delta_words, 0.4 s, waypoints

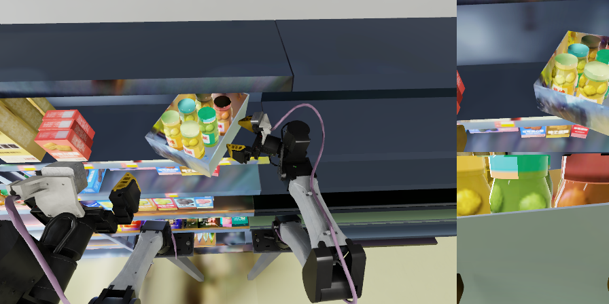R 25 515 423, -92 1 38, 38 -1 92, 94. L -230 350 184, 0 21 98, 100 1 0, 93. Camera 576, 0 82 57, 100 0 0

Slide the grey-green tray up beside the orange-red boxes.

R left 6 down 2 away 2 ccw 1 open 1 L up 1 tipaway 0 open 1
